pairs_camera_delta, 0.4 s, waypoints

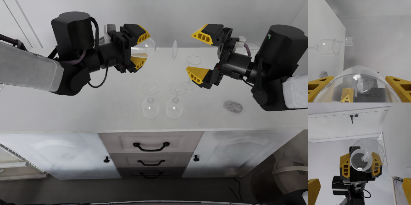R 104 -128 446, -85 -38 36, 0 69 72, 93. L -27 -157 474, 79 -37 48, 15 -65 -74, 56. Camera 505, 1 -63 -77

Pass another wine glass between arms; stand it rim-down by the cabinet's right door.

R: position x=+4 y=-14 z=-9 rotation rx=+3.1 ry=+1.0 rz=+1.9 grip=+1 | L: position x=+13 y=-1 z=-18 rotation rx=+0.2 ry=+5.4 rz=-4.6 grip=-7
